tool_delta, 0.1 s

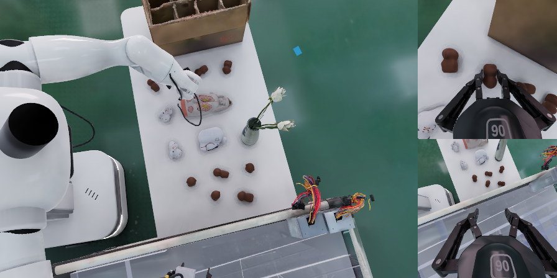R -40 993 -144, 19 85 48, 98 -12 -17, 74. L -151 1305 621, -20 86 48, 77 -17 62, 37. Camera 1333, 0 97 24, 100 0 0

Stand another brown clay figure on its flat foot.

R500500500500500500501 L508505491499500500463
